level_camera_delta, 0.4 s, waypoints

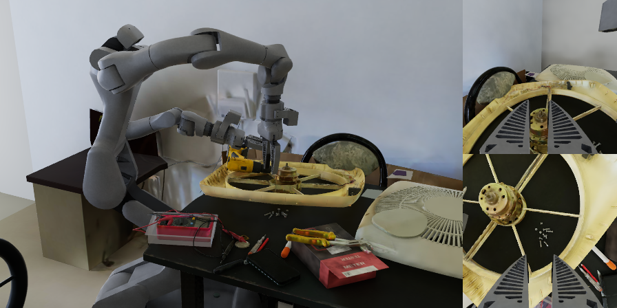R 138 673 1704, 0 100 0, 40 0 -92, 47. L 156 661 1879, 96 27 -10, -10 0 -99, 35. Camera 855, 0 34 94, 100 0 0

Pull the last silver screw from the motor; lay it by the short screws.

R499498499500500500501 L501497501500500499501
